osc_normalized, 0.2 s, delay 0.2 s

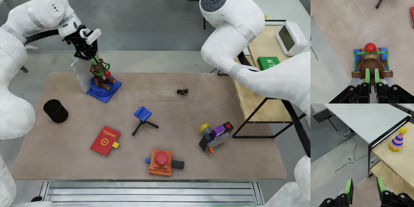R 679 -302 390, 60 -46 -66, -60 -80 2, 50. L 651 269 212, -21 -37 -91, -87 49 0, 9. Camera -2 3 879, 53 -2 -85, 0 -100 2

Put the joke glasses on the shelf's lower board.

[-0.025, 0.167, -0.069, -0.001, 0.005, 0.149, -0.15, 0.000, 0.000, 0.000, 0.000, 0.000, 0.000, 0.99]
